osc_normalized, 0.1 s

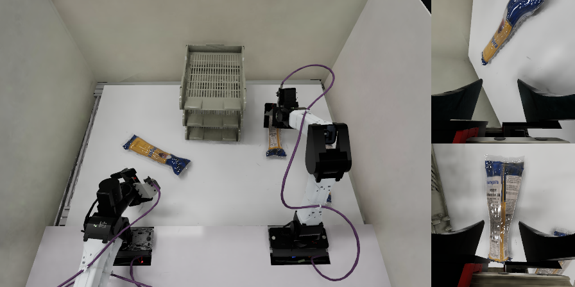R 470 -288 48, 60 -4 -80, -7 -100 0, 85. L 206 292 74, 84 -22 -50, -54 -39 -74, 85. Camera -161 -12 944, 51 -1 -86, -1 -100 0

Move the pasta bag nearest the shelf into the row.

[0.003, 0.001, 0.005, 0.001, -0.005, -0.002, -1.00, 0.000, 0.000, 0.000, 0.000, 0.000, 0.000, -1.00]
